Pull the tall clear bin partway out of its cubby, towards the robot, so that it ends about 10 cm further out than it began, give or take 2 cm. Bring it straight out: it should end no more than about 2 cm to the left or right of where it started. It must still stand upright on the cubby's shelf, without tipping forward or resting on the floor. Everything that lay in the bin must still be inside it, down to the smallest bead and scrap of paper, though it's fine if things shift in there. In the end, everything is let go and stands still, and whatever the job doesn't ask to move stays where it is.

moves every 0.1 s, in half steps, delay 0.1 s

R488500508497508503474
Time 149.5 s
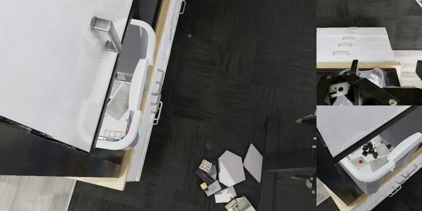C574 R559611263482598509474504403088e692534261

R477500517492518506474
R459498529486532512475
R444498539482540516493
R433500544479546518500
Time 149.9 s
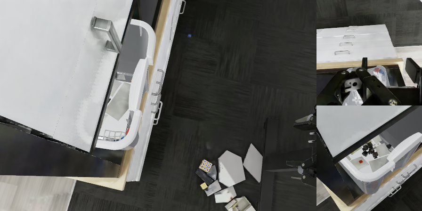C574 R557610265479597508466501406062e690533261

R428500545477550519500
R424502543474550519500
R423500542474550519500
R420498545474550519500
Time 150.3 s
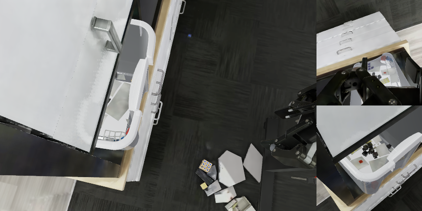C574 R548612272471596504445487417062e686533262

R418498546476552518500
R415498546476552518500
R414500544474550519500
R411500544476550521500
